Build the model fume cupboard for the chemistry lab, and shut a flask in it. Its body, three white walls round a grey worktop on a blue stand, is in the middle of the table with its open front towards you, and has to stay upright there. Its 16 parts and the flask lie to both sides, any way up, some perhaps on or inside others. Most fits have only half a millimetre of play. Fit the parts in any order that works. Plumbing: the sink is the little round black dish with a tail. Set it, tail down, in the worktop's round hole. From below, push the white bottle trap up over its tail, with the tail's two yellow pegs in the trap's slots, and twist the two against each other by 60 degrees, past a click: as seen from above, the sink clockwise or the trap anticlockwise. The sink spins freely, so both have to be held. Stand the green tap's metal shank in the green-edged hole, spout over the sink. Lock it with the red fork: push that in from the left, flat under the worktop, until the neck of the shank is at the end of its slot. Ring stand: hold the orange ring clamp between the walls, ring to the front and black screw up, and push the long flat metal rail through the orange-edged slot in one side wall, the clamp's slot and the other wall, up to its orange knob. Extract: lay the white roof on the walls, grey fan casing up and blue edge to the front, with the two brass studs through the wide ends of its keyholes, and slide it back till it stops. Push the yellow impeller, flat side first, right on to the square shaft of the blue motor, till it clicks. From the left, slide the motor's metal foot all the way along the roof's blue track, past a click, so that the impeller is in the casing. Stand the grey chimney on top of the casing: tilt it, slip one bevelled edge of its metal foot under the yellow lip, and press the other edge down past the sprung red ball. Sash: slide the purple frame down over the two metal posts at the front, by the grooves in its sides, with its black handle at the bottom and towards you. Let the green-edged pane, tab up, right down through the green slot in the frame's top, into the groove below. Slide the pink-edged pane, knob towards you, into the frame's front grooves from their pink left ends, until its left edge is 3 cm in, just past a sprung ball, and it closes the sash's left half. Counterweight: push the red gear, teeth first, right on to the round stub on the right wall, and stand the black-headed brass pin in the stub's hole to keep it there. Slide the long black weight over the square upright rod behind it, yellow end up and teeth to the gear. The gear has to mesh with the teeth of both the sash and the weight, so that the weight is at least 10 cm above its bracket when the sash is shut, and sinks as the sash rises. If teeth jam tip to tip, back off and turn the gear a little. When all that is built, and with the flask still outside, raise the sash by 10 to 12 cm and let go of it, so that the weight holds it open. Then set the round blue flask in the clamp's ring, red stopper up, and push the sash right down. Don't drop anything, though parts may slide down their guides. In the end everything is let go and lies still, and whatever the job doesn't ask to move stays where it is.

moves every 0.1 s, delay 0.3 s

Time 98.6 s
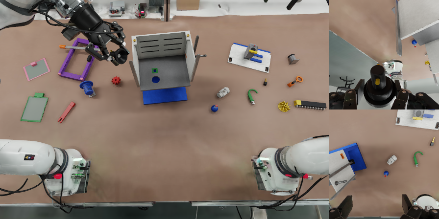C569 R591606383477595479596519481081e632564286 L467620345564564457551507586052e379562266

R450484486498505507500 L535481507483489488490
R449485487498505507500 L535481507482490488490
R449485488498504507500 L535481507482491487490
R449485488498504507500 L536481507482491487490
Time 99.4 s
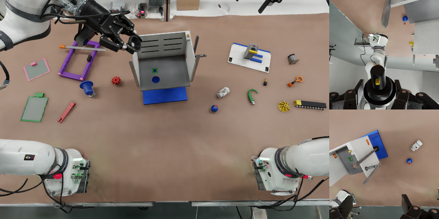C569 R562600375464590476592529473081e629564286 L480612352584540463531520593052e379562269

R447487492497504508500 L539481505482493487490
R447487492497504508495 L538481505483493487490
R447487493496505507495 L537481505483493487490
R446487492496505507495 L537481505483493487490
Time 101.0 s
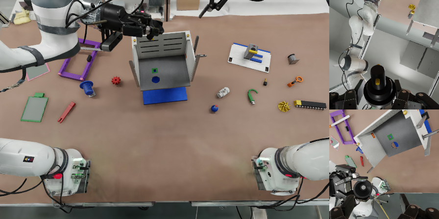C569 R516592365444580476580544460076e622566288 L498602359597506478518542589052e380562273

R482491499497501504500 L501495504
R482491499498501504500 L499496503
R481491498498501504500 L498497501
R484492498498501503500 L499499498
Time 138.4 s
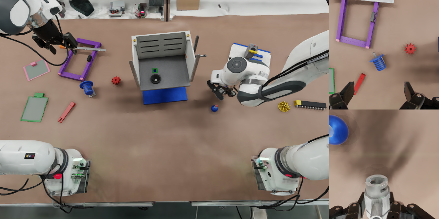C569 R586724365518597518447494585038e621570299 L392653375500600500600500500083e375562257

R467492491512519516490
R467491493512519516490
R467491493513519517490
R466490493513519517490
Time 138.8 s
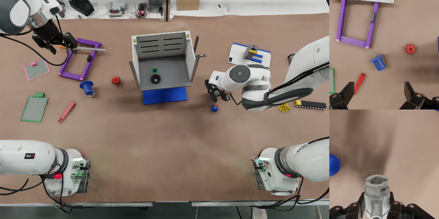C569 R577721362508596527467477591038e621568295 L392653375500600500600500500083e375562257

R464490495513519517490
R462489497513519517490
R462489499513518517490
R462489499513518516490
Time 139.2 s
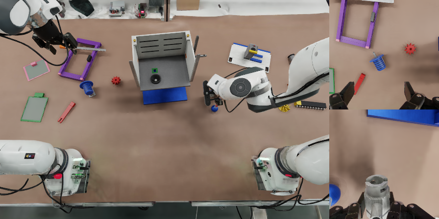C569 R567719357499591541493460591038e619568292 L392653375500600500600500500083e375562257

R461489498513518516490
R461489497514519516490
R460489496514518517490
R460489496514518517490
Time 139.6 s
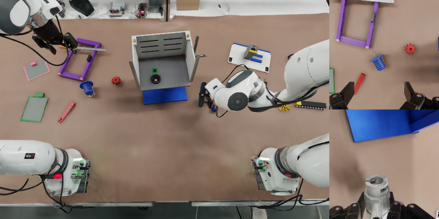C569 R558716356495585552518449584038e616568290 L392653375500600500600500500083e375562257

R460491496513518517490
R459493497513518517490
R457496498512518517490
R456502499511518517490
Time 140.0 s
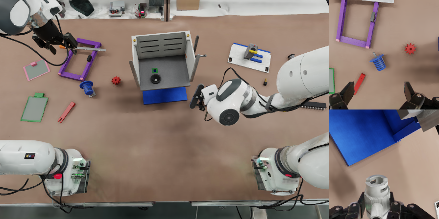C569 R550712354494575565542442570038e613568287 L392653375500600500600500500083e375562257

R454508501510519517490
R453513503509520516490
R452517505509520516490
R450520506509520516490
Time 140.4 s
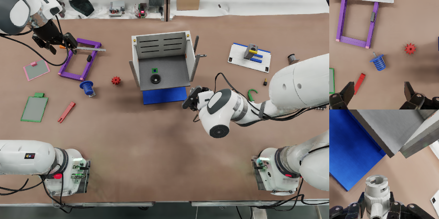C569 R541707354494565576560441554038e610569285 L392653375500600500600500500083e375562257

R450521506509521516490
R450522506509521516490
R450522506509521516490
R451522507509521516490
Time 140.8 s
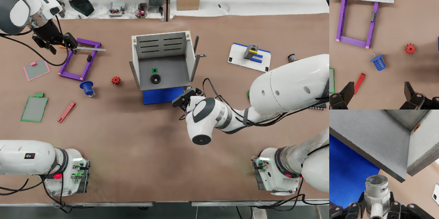C569 R529705356501552585579448531038e599575289 L392653375500600500600500500083e375562257

R452522507509521516490
R453523507509521516490
R453523507510521516490
R454524507510522516490
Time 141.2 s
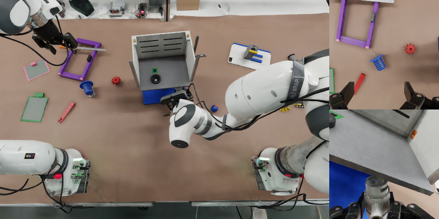C569 R517705359510543590591459510038e587584293 L392653375500600500600500500083e375562257

R455524507511522516490
R458525507510521515490
R467525505508516512490
R472524504507514510490
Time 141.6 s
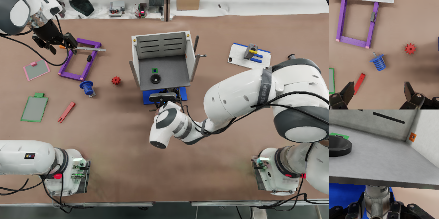C569 R505705361521535591596475488038e577596294 L392653375500600500600500500083e375562257

R477522503506513508490
R480520503505512507490
R481519502505511507490
R483520500504509506490
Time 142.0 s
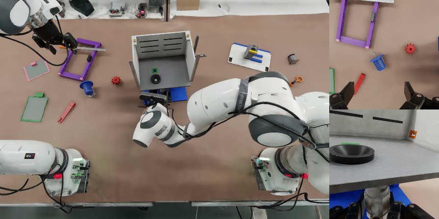C569 R497706363529530591596487473038e569608293 L392653375500600500600500500083e375562257

R485520499504507505490
R486520499503507504490
R487519499504507504490
R488518499504507504490
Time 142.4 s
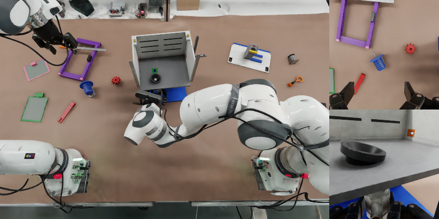C569 R493706365535529589594494466038e565616292 L392653375500600500600500500083e375562257

R491519498503506503490
R494519497502504502490
R497519496501503501490
R499517496
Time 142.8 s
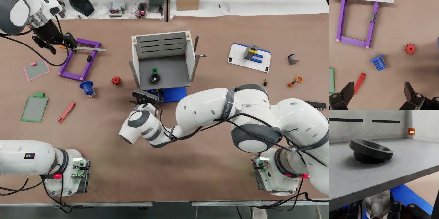C569 R490706365538527588592498461038e563621291 L392653375500600500600500500083e375562257

R499516496
R499516496
R499515497
R499511498
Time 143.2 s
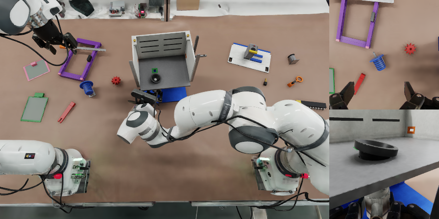C569 R489707365538528588592498460038e562624291 L392653375500600500600500500083e375562257

R499506499
hold
R499497502
R500496502
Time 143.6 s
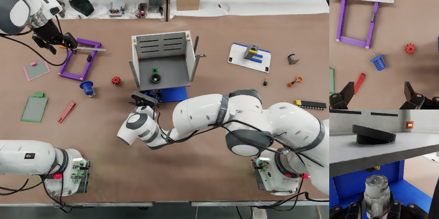C569 R489712364540527588591499459038e561627290 L392653375500600500600500500083e375562257

R501497501
R502498500
R502499500
R502499500
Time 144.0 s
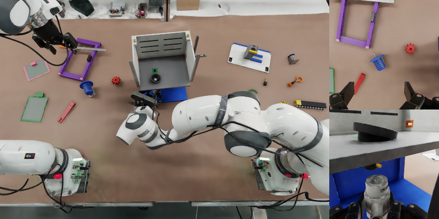C569 R489711365540527588591500458038e560629289 L392653375500600500600500500083e375562257

R502499500
R502499500
R502499500
R502499500 L502489505
R501498500 L505478509500502500500
R501498500 L517472503500507500500
R500498500 L528469495500512500500
L534473489499513500500
L539478482499514500489
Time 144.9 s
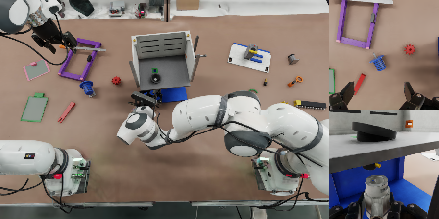C569 R489711365540527588591499459038e560628290 L393650376500600501600500498083e375562256

L540481479499515500489
R499502500 L539483478499516500489
R499502500 L539484476499516500492
R498502500 L540484475499516500492
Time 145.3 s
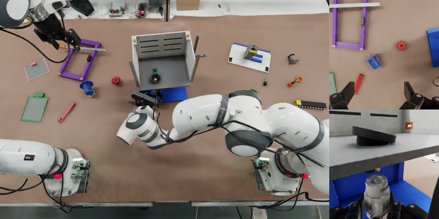C569 R490710365540526588591499459038e561627290 L403643371500600501599500484072e375563253

R498502500 L537485477499515500493
L537485477499516500493
L538485476499516500493
L534486479499514500494
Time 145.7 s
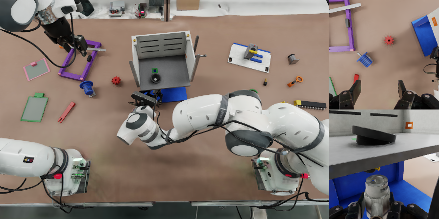C569 R489711365540527588591499459038e561627290 L413640365500600501595500470064e374563250

L536485479499514501494
L537484479499515501494
L532486483498513500494
L534486483498514500500
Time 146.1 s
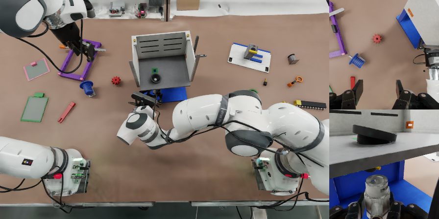C569 R489711365540527588591499459038e561627290 L425636357500600501588500453057e373564246

L537486482498515500500
L529489487499511500500
L532491490499512501493
L535494494498513501493
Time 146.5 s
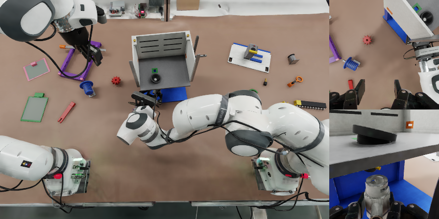C569 R489711365540527588591499459038e561627290 L434633351500600501581500441051e372564245

L539498498498515500491
L544501502497516500500
L547506509497517500495
L550510515497517500500
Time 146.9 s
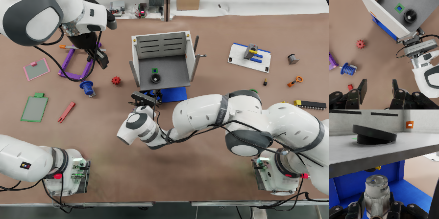C569 R489711364540527588591499459038e561627290 L442631346500600503572502431044e372564246

L551515522497516500500
L550518527497516500500
L549521532497516501500
L548522534498516501500
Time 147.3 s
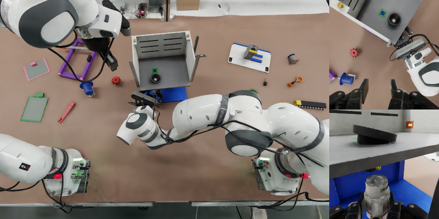C569 R489711365540527588591499459038e561627290 L453633346500600502559501419039e375563252

L547523537499517502500
L548523538500517502500
L537517530500512502500
L537519530500512502500
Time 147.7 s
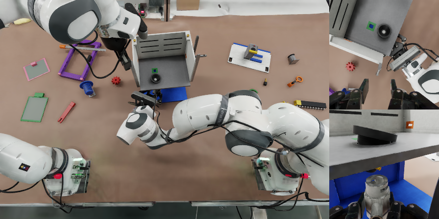C569 R489711365540527588591499459038e561627290 L463638350502600500548499412039e379562261

L537521530500513502500
L532518527501511501500
L534525525500512501500
L534532525500512501500
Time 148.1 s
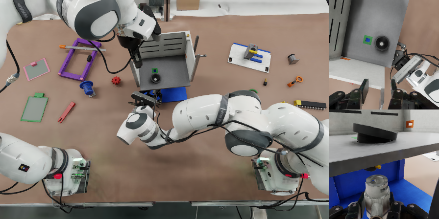C569 R489711365540527588591499459038e561628290 L473644357501600500533499406039e385563274

L529528522500510502500
L528535518500509501500
L526540516500509501500
L522538513501508501500
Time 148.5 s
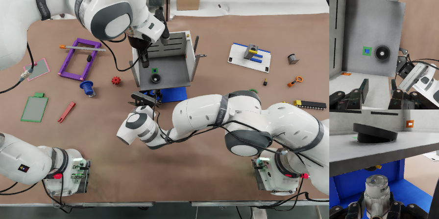C569 R489711365540527588591499459038e561628290 L480651361501600499523499403039e389565281

L517538510501506501500
L513536506501505501500
L509534504501504501500
L506530503501503501500
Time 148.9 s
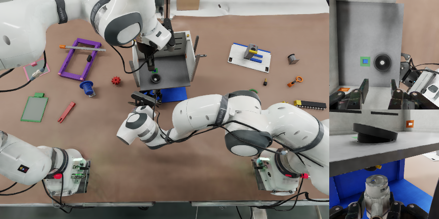C569 R489711365540527588591499459038e561628290 L485660362501600499516499401039e392567287

L505525504501503502500
L505521504501502502500
L506519505
L507519505502502501500
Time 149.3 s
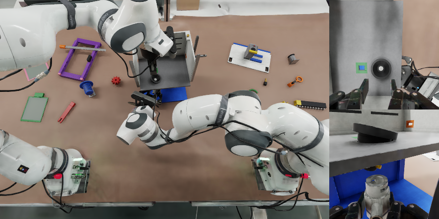C569 R489711365540527588591499459038e561628290 L486666362501600498513498401039e393568289

L507519505
L507520504
L506519503
L506516504
